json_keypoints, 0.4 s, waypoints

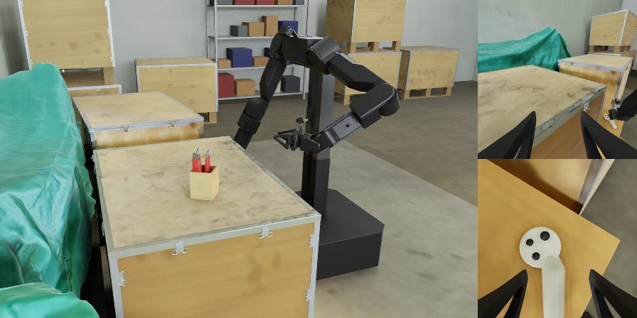R 441 -358 -323, 39 -52 -76, -79 -61 1, 66. L 375 304 108, 71 -70 8, -70 -71 0, 49. Base. Camera 1114 1854 628, -32 -88 -34, -94 34 0
{"right": {"points": [394.3, -296.3, -231.7, 474.7, -332.0, -324.0, 406.6, -384.6, -322.9]}, "left": {"points": [289.4, 388.4, 98.3, 350.4, 279.9, 108.6, 398.7, 328.9, 108.3]}, "base": [0.0, 0.0, 0.000]}

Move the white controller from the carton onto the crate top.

{"right": {"points": [393.9, -297.1, -234.6, 474.4, -332.8, -326.7, 406.3, -385.4, -325.7]}, "left": {"points": [289.2, 388.2, 98.8, 349.9, 279.3, 108.7, 399.2, 329.5, 108.1]}, "base": [0.1, 0.3, 0.000]}
